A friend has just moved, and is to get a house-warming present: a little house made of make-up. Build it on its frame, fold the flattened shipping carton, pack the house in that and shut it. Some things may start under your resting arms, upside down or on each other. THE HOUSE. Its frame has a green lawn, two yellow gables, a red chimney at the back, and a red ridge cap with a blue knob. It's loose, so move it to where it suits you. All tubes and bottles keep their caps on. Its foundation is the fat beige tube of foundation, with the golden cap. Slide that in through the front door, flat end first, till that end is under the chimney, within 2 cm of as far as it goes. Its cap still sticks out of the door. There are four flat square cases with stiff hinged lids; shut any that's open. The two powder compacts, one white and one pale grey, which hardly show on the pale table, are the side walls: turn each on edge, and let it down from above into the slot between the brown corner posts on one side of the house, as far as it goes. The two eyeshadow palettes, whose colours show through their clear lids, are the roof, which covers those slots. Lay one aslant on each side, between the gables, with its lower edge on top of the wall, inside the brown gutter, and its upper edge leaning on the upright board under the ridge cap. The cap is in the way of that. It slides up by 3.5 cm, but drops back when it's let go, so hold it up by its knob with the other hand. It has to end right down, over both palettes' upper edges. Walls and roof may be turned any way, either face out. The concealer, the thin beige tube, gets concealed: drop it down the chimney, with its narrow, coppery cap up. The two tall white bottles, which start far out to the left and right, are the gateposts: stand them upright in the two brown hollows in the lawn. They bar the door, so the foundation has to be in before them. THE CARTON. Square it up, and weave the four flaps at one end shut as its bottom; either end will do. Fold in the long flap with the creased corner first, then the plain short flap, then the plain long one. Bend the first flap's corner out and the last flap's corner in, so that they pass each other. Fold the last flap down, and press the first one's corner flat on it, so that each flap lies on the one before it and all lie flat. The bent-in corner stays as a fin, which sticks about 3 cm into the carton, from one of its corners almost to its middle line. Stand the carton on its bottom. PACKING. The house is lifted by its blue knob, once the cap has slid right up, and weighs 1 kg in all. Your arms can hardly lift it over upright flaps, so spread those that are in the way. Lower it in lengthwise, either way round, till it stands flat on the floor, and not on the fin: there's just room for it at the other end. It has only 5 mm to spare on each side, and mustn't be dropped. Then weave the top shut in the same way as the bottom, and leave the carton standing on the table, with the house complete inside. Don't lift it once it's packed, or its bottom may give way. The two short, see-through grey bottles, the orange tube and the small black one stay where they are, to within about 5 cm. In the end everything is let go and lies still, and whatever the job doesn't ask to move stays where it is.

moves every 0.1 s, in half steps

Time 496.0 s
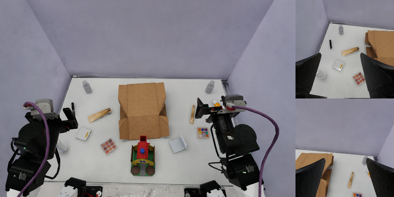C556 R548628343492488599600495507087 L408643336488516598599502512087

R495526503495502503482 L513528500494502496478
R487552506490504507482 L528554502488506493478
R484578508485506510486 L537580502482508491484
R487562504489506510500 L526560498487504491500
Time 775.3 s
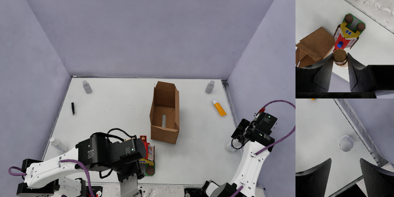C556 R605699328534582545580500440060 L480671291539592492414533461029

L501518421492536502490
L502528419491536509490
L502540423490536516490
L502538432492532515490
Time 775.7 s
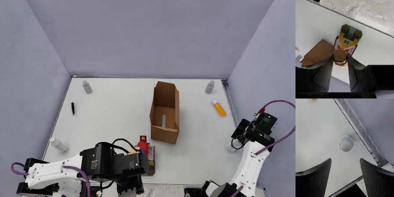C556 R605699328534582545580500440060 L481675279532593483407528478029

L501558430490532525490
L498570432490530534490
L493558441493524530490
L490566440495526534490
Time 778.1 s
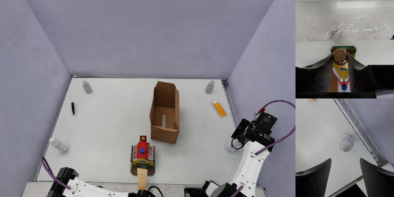C556 R605699328534582545580500440060 L484709262497600497400497505029

L484506499504498504490
L484506499504498504490
L484506499504500504490
L484506499505500506490
L484506499505500506490
L482506500505498506490
L482506500504498504490
L482506500504498504490
L482506500504500504490
L482506500504500504490
L482506500504500504490
L482504500504500504490
L482504500504498504490
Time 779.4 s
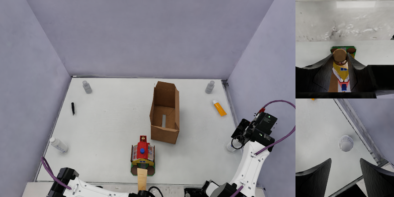C556 R605699328534582545580500440060 L484710262496600497400496505029

L484502499504498504490
L486500498
L487500500
L487500500
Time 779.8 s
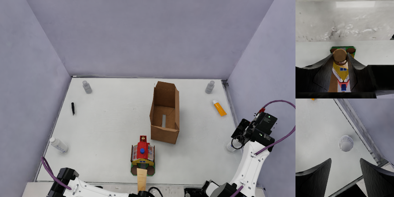C556 R605699328534582545580500440060 L483710262496600497400496504029

L487500500
L488500499
L488500499
L488502499
L491502500
L491502500
L488526504504502507490
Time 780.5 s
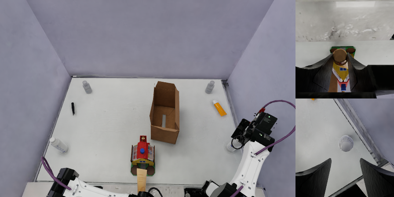C556 R605699328534582545580500440060 L483710262496600498400496504029

L486550507502506513490
L485568510504508516490
L493570508501508515490
L499556503501508511490
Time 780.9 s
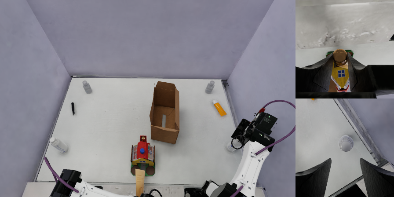C556 R605699328534582545580500440060 L481719262489599500401489506029

L502544508499506507490
L502534513500504504490
L499530516
L498526514
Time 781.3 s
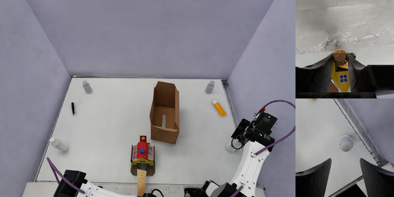C556 R605699328534582545580500440060 L482724263488599500401488508029

L496522515
L495520518
L495518521
L495518522
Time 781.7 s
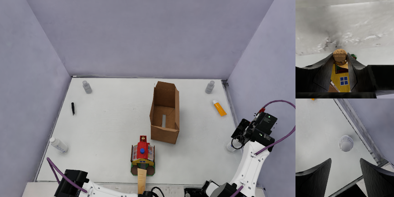C556 R605699328534582545580500440060 L482726265488599500401488508029

L495514518
L495512513
L494508510
L492508506501502506490
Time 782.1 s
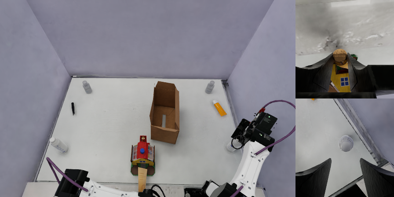C556 R605699328534582545580500440060 L483727266488599499401488508029

L492506506501502506490
L492506506501502506490
L492506506
L492504506
L492504506
L492504506
L492504506
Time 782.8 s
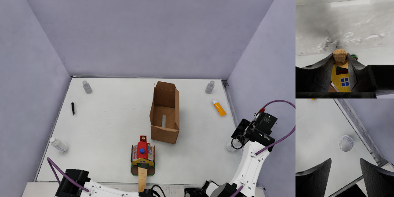C556 R605699328534582545580500440060 L483727266488599499401488508029

L492504506
L491502504
L492502502
L492500502
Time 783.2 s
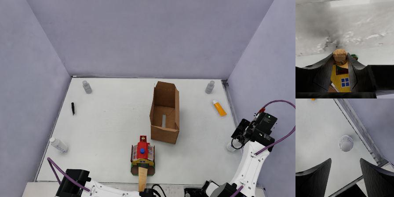C556 R605699328534582545580500440060 L483727267487599500401487509029

L492500502
L492500502
L492500502
L492500502
L492500502
L492500502
L494500501
L496500500
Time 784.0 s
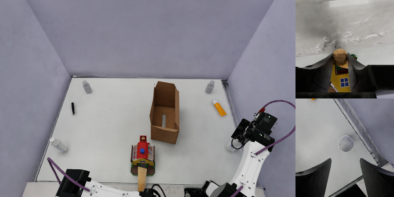C556 R605699328534582545580500440060 L482727267486599500401486509028

hold
hold
L504502516501502497490
L509506531501504497490
L511508544
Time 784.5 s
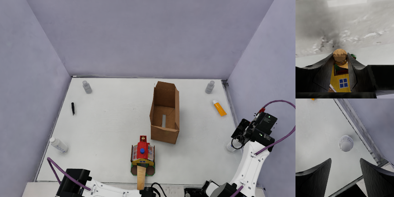C556 R605699328534582545580500440060 L481728270484599500402484509028

L515506548502504495490
L517506547504504494490
L518508549507506492490
L519508551507504492490
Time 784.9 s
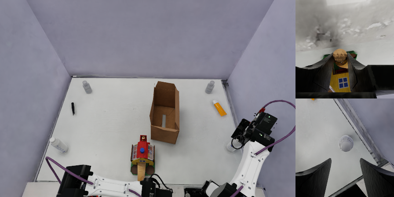C556 R605699328534582545580500440060 L481729276483599500402483509028

L520510550509504491490
L522510549509504491490
L522512549510504488490
L522512549510504488490
